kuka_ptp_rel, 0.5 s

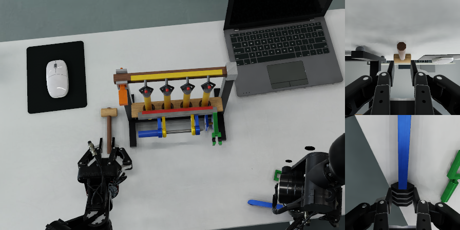R joints 84 -11 -60 93 96 -30 6, 229 -284 16, -7 -26 -96, 97 -25 0, 36. L joints -32 11 -3 -62 105 25 38, 446 193 36, 87 -5 -50, 6 100 1, 29. Camera 93 54 1212, 33 -3 -94, -9 -100 0

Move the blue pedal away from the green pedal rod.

R: PTP_REL {A1 0.00, A2 0.00, A3 0.00, A4 -0.12, A5 0.32, A6 0.00, A7 -0.02}
R: GRIP(47.8)
L: PTP_REL {A1 0.07, A2 0.00, A3 -0.14, A4 -0.04, A5 0.11, A6 -0.11, A7 -0.02}
L: GRIP(29.5)
